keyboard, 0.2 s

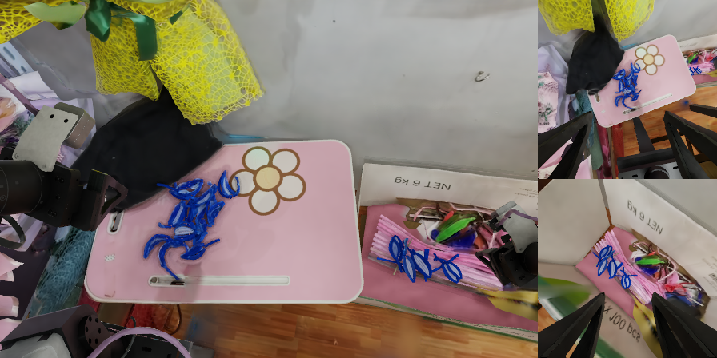R 376 737 185, -24 87 43, 88 1 48, 59. L -283 402 203, 19 88 45, 93 -1 -37, 89. Camera 1030, -9 89 44, 99 10 0

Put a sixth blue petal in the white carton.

esc
